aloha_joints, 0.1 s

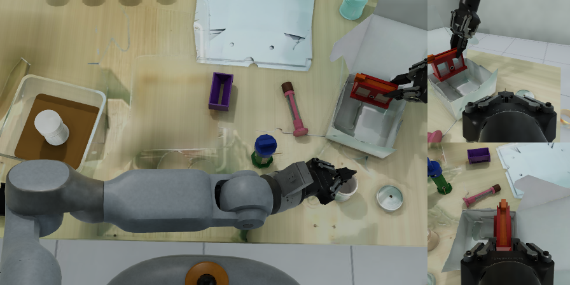R joints 26 41 -95 46 57 5 -63, 603 -387 130, 17 48 -86, 95 -31 2, 26. L joints 7 -78 66 -94 -67 20 -20, 414 -301 125, 33 -79 -52, -92 -39 0, 1. Camera 91 -19 1251, 32 1 -95, 3 -100 0
[0.122, -1.353, 1.146, -1.643, -1.173, 0.348, -0.344, 0.01, 0.448, 0.708, -1.662, 0.805, 0.997, 0.096, -1.103, 0.26]

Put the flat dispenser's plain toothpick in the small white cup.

[0.143, -1.368, 1.168, -1.599, -1.155, 0.325, -0.330, 0.00, 0.381, 0.738, -1.660, 0.739, 1.013, 0.133, -1.105, 0.00]
